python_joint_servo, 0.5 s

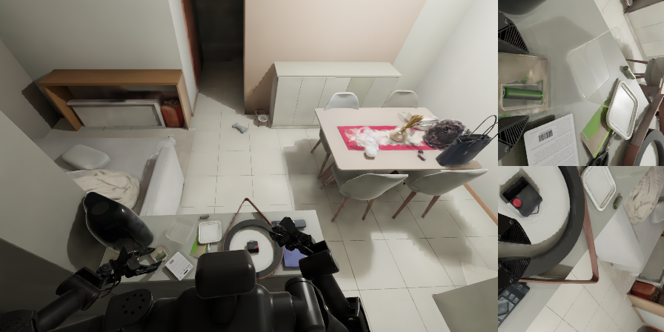R joints 14 -38 -17 -159 -12 79 45, 361 -208 133, 55 46 -69, 70 -71 9, 14. L joints -74 106 -119 -110 50 -15 -27, 304 368 17, 49 -59 -64, -77 -64 0, 74. Camera -75 -50 1149, 65 -4 -76, -4 -100 2
right.servo_j([0.248, -0.655, -0.289, -2.774, -0.216, 1.383, 0.793])
right.gripper.move(0.014)
left.servo_j([-1.293, 1.857, -2.077, -1.919, 0.867, -0.269, -0.476])
left.gripper.move(0.074)

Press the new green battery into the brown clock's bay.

left.servo_j([-1.298, 2.010, -1.910, -2.089, 0.888, -0.112, -0.583])
left.gripper.move(0.060)
